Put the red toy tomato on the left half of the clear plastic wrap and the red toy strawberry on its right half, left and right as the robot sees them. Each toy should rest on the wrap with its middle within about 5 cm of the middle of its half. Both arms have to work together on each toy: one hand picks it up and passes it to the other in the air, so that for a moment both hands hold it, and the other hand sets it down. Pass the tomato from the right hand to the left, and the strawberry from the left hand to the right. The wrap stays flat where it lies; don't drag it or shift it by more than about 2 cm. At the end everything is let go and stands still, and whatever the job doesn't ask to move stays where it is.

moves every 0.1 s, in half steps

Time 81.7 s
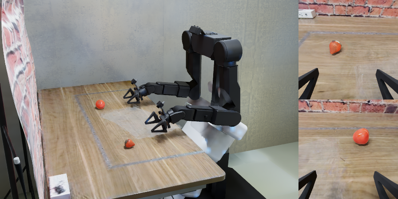C520 R462685745412538471469502595099e572681795 L499681635411533470468499595099e616681666

R479490505503490497490
R456480510507482492490
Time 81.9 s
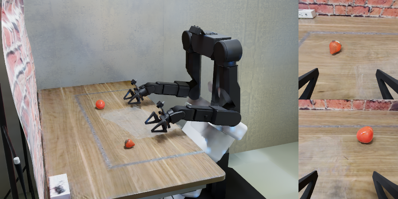C520 R462686744415541466464502593092e570680796 L499681635411533470468499595099e616681666

R423462531515472493494
R407460540519464490500
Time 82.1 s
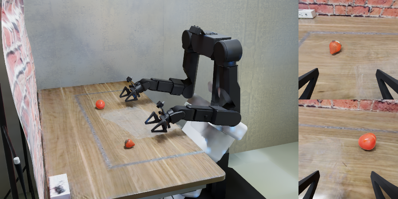C520 R456682745422545457452500588089e559678803 L499681635411533470468499595099e616681666

R409472546524464487500
R415482546522466487500
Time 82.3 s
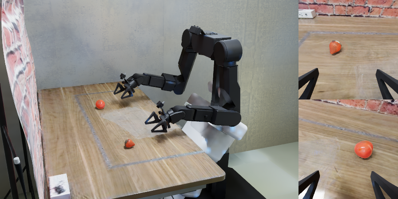C520 R448678748430552450440496580089e547672811 L499681635411533470468499595099e616681666

R425492537521464484500
R428500535523462483500
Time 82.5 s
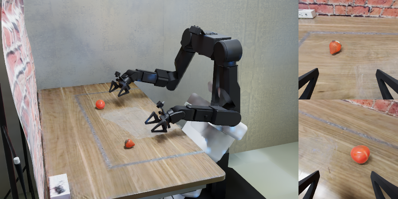C520 R442676750441558444428494569089e535665816 L499681635411533470468499595099e616681666

R428502533524462481500
R429504536522464480500
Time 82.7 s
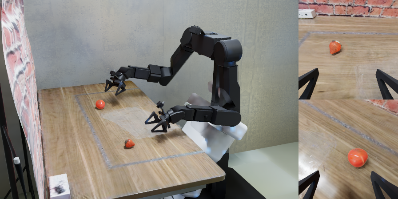C520 R436675751454565440418493556089e524656818 L499681635411533470468499595099e616681666

R432508535522466480500
R436514534523468478500
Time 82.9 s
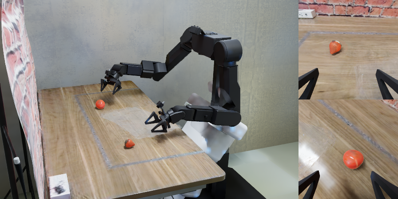C520 R431675753466572439410493542089e513648817 L499681635411533470468499595099e616681666

R447518528518472479500
R455520524516478480500
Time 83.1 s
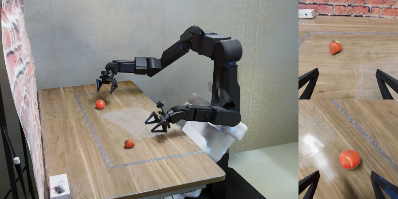C520 R427675754477577440405496531089e504639814 L499681635411533470468499595099e616681666

R470528519512488485500
R479528505506496489500
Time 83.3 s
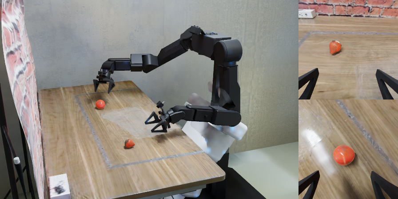C520 R423677756481580442404497528089e499633811 L499681635411533470468499595099e616681666

R496524494503496492500
R502516494502500494500
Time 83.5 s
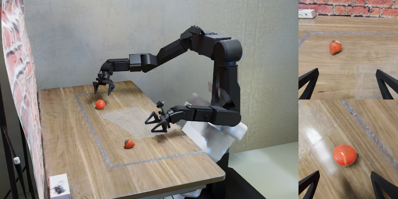C520 R423680756484581443403499526089e498632810 L499681635411533470468499595099e616681666

hold
R498496499
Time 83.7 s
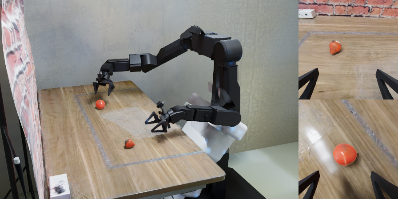C520 R423680756484581444404500526089e497632810 L499681635411533470468499595099e616681666

hold
hold
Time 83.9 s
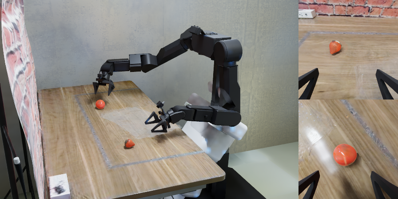C520 R423680756484581443404500526089e497632810 L499681635411533470468499595099e616681666

hold
hold
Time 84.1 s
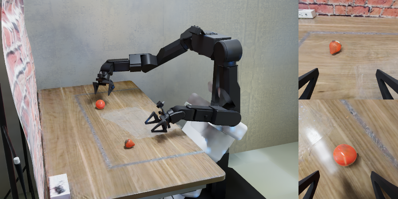C520 R423680756484581443404500527089e497632809 L499681635411533470468499595099e616681666

R492534474
R488566447
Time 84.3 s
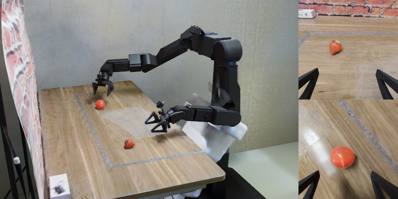C520 R422683753482580443404498527089e496632807 L499681635411533470468499595099e616681666

R494576434500498494500
R500566442500498494500
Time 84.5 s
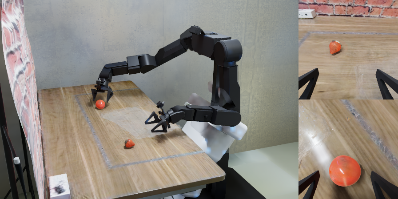C520 R421690746484580442403499525089e494631801 L499681635411533470468499595099e616681666

R494540476
R496528494
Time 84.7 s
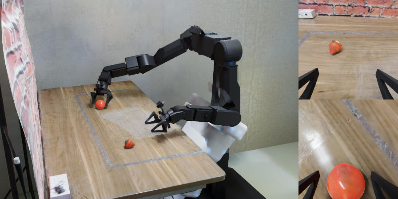C520 R421693743484580442403500526089e492630797 L499681635411533470468499595099e616681666

R497516501
R501508498
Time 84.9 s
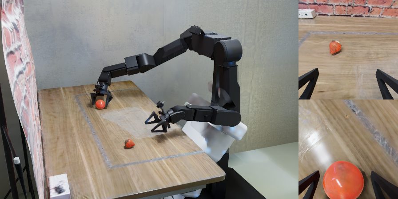C520 R421694744484580443404500527089e491629797 L499681635411533470468499595099e616681666

R502502494
hold
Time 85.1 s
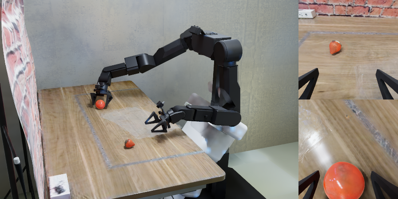C520 R421694744484580443404500527089e491629797 L499681635411533470468499595099e616681666

R499500496500498500493
R499500496500498500493
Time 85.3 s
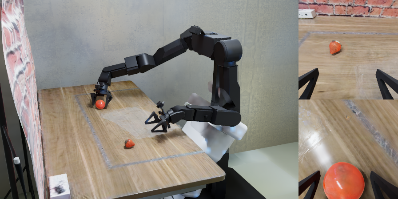C520 R420694744484580442404500526084e491629796 L499681635411533470468499595099e616681666

R501500498503500499460
R501500498500500500460
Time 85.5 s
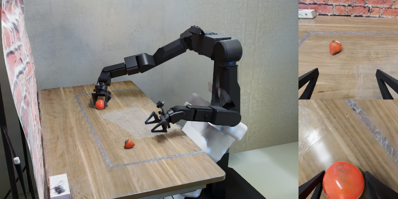C520 R421695744485581444404500526065e491629796 L499681635411533470468499595099e616681666

R501500496497500501460
R500500500500500500460
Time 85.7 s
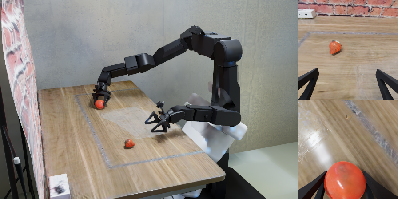C520 R420694744485581443404500526060e491629796 L499681635411533470468499595099e616681666

R502502501500500500460
R500500500500500500460
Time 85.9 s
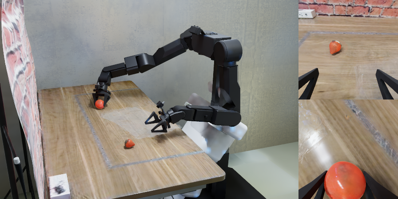C520 R420694744485581443404500526060e491629796 L499681635411533470468499595099e616681666

hold
R504480499 L501484504502508501490
R510458497499498502490 L500470506506514500490
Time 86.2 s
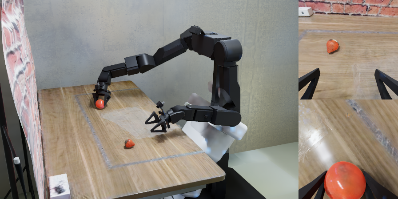C520 R422693743486582444404501526060e492631797 L499682637410535474471497596092e617681665

R526426482487486519490 L500448511508522503495
R537408486485480531490 L498430518508530507500
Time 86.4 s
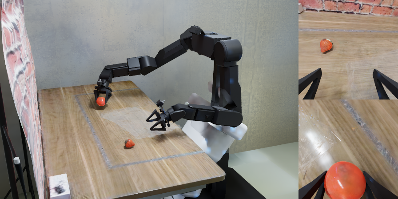C520 R425686740484578439402497522060e496636801 L499679640408537485481491598089e618680661

R558408476481474540490 L495424526507536509500
R572412454479468546490 L497430533509538510500
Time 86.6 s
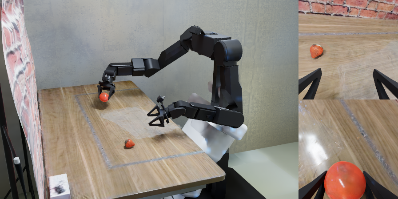C520 R431679737480571433402486514060e502641807 L499673645406535501495485599089e618679656

R584422439479464546490 L496442539512540509500
R588432440479466546490 L495448543512540507500
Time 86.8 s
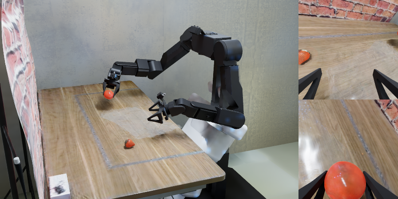C520 R439672731479562425404472504060e507645811 L499668650407532517510479597089e617677651

R587442442479468546490 L494456545511540504500
R591450442480468544490 L490464550511540504500
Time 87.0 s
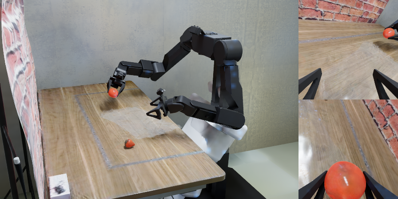C520 R447668725479553418409458497060e511648813 L499662655409528532525475593089e615676646

R594456436480468542490 L489478553514542503500
R593460432480466544490 L490488552515542501500
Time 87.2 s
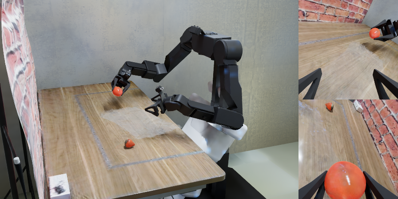C520 R454663719479543412418444492060e514651814 L499659662415524548540470586089e612674642

R598470423480466542490 L487494548513540500500
R605482417481464540490 L484494550515540499500
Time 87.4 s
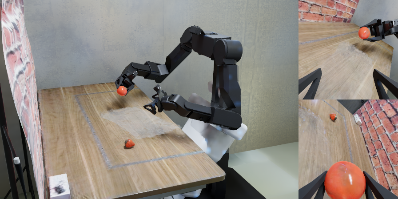C520 R462660712482534408429431489060e516653814 L499657668423519561553466577089e608673639

R608490409480464537490 L482500543513536498500
R607494400480464537490 L479504533509530499500
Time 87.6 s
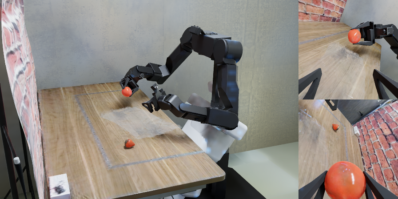C520 R470659704488525404441420486060e517655813 L497656673432515572563463568089e603672636

R594502405482468532490 L482510519508520496500
R578508414487472525490 L483510513505514498500
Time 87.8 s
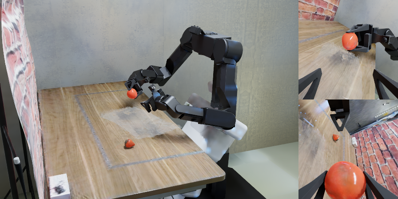C520 R478659695496518402453413486060e517657808 L496657676437514576567461563089e600671635

R552512434492480516490 L490508505503508499500
R533514450495486509490 L490506498
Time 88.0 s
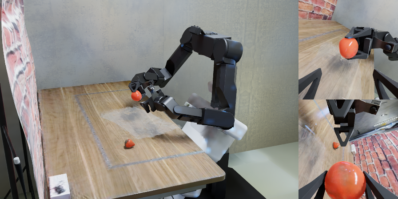C520 R484659689502514401458410486060e517659805 L496657676439513578569460561089e599670634

R509510476498496506490 L495502496
R495508492 L494500498
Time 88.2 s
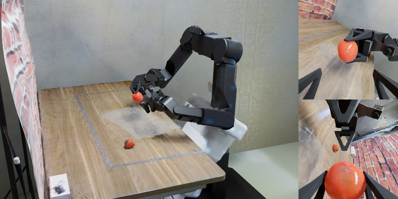C520 R485660687503514401459410486060e517659803 L496658676439513578569460561089e599670634

R494504500 L496500499
R494504500 L494500498
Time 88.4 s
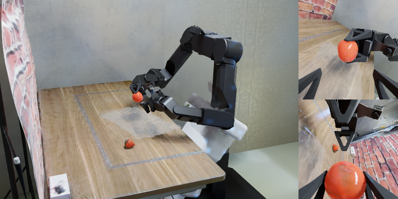C520 R485660687503513401460410486060e517659803 L495658676439513578569460561089e598670634

R494504500 L497500497
R494504500
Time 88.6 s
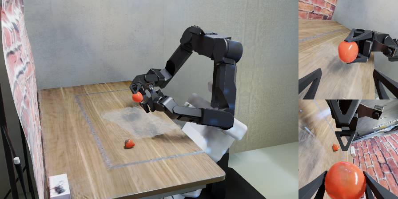C520 R485660687503514401459410486060e517659803 L495657676439513578569460561089e598670634

R494504498
R498502499
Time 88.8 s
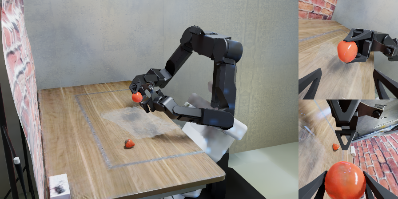C520 R485661687503514401460410486060e516659803 L495657676439513578569460561089e598670634

hold
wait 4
L478504524
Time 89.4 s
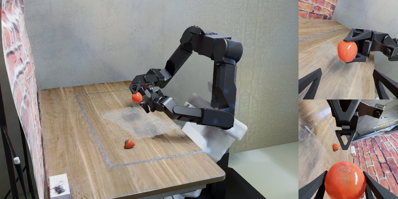C520 R485661687503514401460410486060e516659803 L495658676439514578569460561089e597670634

L459508549
L447506570
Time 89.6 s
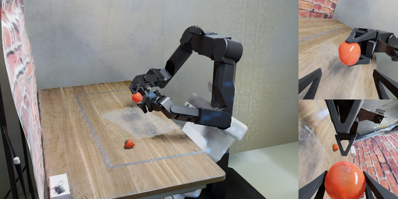C520 R485661687503514401460410486060e516659803 L491659680439515578569461562089e594671637

L447504574
L457506559
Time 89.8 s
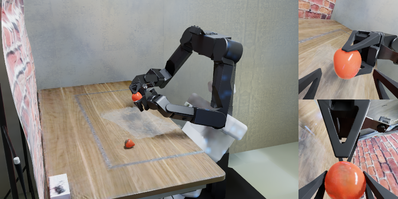C520 R485661687503514401460410486060e516659803 L486660687439514578569461561089e589673641

L464506546
L478504532
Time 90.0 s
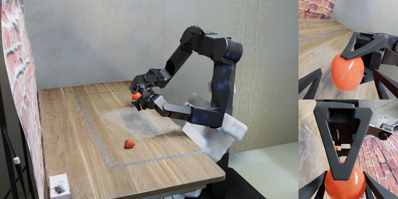C520 R485661687503514401460410486060e516659803 L483660690439514578569461561089e586673643

L485502522
L491500512
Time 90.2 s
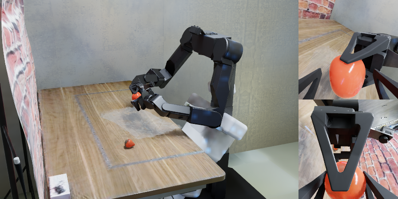C520 R485661687503514401460410486060e516659803 L482661691439514578569460561089e585673644

L495498509
L495498509
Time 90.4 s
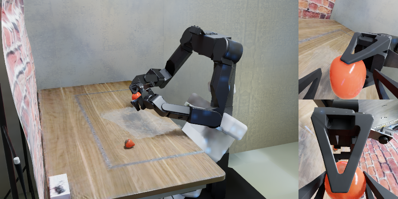C520 R485661687503514401460410486060e516659803 L482661691439514578569460561089e585673644

L497498509
L497498509500500500493
L497496509500500500493
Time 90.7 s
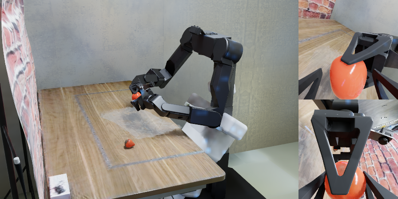C520 R485661687503514401460410486060e516659803 L482661692439514578569460561084e585673645

L497496508502500501460
L499496502500500500460
